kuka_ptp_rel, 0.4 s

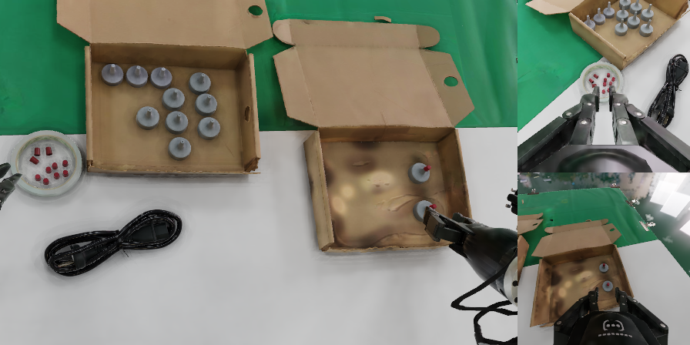R joints 5 48 -128 114 -3 -60 163, 303 -302 79, 49 -14 -86, -27 -96 0, 39. L joints -12 -57 109 -67 -121 45 5, 376 297 107, 49 -51 -71, -72 -69 0, 12. Camera 141 210 865, 28 -28 -92, -11 -96 26

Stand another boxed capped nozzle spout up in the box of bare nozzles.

R: PTP_REL {A1 -1.65, A2 -1.61, A3 3.11, A4 -0.28, A5 0.40, A6 0.18, A7 -2.92}
R: GRIP(39.1)
L: GRIP(11.2)
